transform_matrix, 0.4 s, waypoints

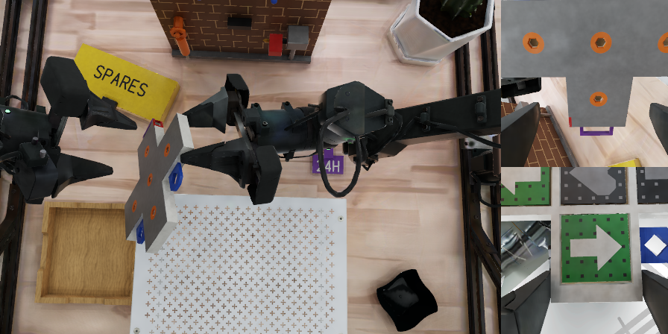R -18 66 295, -16 96 24, -78 -27 56, 61. L -28 163 260, 0 -77 -64, -62 50 -60, 75. Camera -116 -12 742, 14 0 -99, 3 -100 0
right matrix: -0.605 -0.780 -0.160 -0.018 0.099 -0.274 0.957 0.066 -0.790 0.563 0.243 0.295; gripper: 0.061
left matrix: -0.785 -0.619 -0.004 -0.028 -0.394 0.505 -0.768 0.163 0.478 -0.601 -0.641 0.260; gripper: 0.075

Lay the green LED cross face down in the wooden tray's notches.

right matrix: -0.604 -0.781 -0.161 -0.018 0.100 -0.274 0.956 0.066 -0.791 0.562 0.243 0.295; gripper: 0.020
left matrix: -0.788 -0.615 -0.012 -0.029 -0.381 0.504 -0.775 0.135 0.483 -0.606 -0.632 0.228; gripper: 0.076
